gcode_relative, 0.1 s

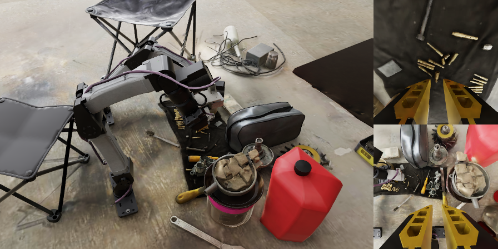R 276 -270 302, 46 1 -89, 2 -100 0, 16. L 392 8 21, -1 -6 -100, -100 3 1, 23. Camera 2 -897 967, 24 67 -70, 94 -34 0

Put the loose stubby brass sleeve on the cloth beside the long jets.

T1 G91 G1 X0.0 Y0.0 Z0.0 A0.0 B0.0 C0.0 S15.7
T2 G91 G1 X-0.8 Y0.2 Z-1.2 A0.0 B0.0 C0.0 S23.5
